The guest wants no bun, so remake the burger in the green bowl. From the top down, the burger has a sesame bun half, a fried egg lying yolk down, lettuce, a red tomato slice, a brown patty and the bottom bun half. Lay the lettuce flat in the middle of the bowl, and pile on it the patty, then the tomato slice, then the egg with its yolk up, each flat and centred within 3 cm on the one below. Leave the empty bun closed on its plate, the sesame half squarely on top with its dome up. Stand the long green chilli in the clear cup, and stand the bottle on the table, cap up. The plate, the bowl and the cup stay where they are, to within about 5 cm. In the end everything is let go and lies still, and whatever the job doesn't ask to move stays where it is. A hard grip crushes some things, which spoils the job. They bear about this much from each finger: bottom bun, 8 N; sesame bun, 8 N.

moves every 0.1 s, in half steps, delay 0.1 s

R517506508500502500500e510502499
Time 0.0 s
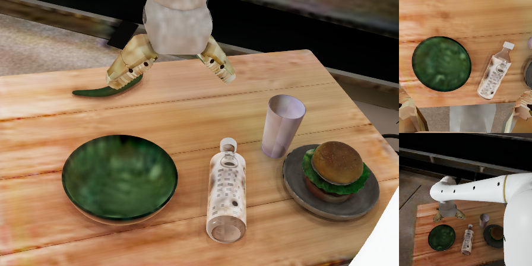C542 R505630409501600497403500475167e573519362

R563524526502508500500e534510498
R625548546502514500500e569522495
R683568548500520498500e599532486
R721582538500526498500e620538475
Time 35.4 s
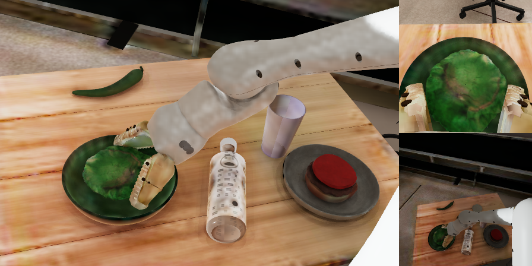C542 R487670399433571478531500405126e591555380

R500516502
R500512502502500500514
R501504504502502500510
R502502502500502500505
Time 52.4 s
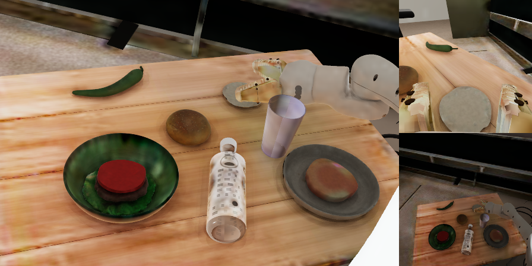C542 R546669478412530536462500408110e621603372

hold
R500504502
R498504502
R498504500
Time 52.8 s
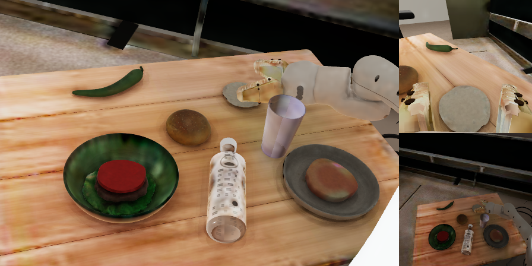C542 R546669478411529536462500408110e621603372

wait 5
R500512500
R500524500
R498528500
R498524500
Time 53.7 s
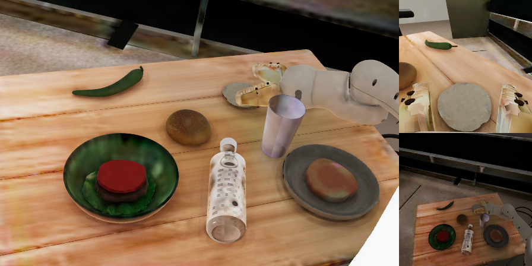C542 R546672478412529536462500408110e620605372

R498520500
R500518500
R500516500
R500516500
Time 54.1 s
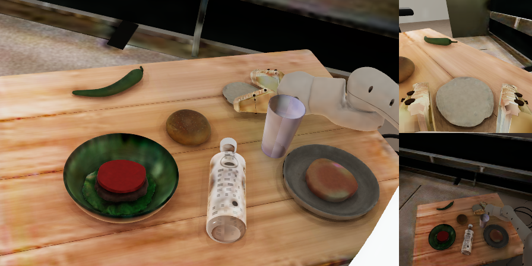C542 R546676478412529536462500408110e619608373

R500510500
R500506500
R500502500500500498495
R500502500500500498495
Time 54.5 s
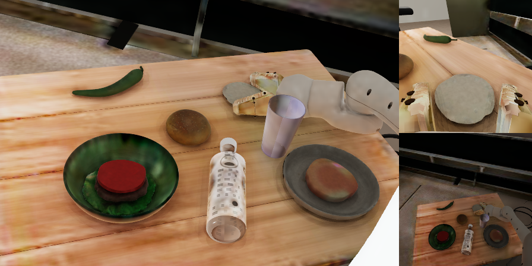C542 R546678478412529537462500408109e619610373

R500502498500500500494
R500502498500500500494
R500502498500500500494
R498502498500500500494
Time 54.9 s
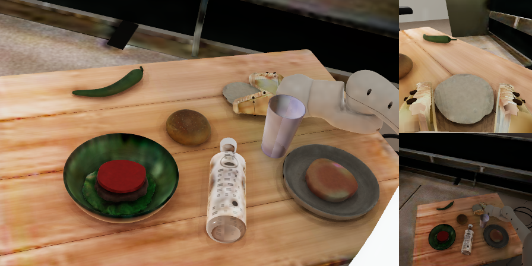C542 R546678479412529537462500408101e619609373

R498502498500500500494
R498502498500500500494
R500502498500500500494
R500502498500500500495
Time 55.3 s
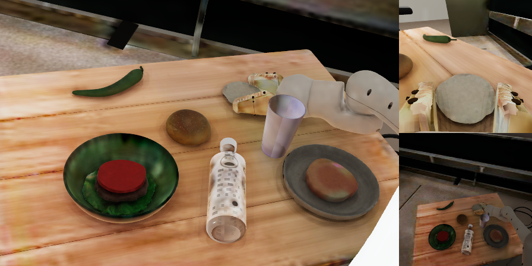C542 R546678479412529537461501408096e619609373

R500502500500500500495
R500490500500500500507
R500478500
R502466502
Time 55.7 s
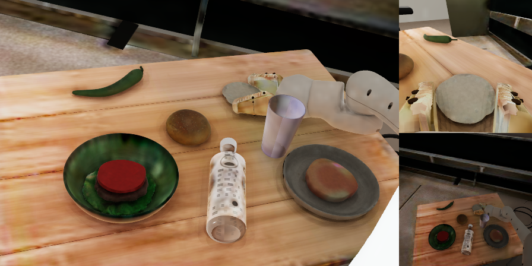C542 R545677478412529536462500408096e619609373

R505458507
R505468507
R503480508
R503486508
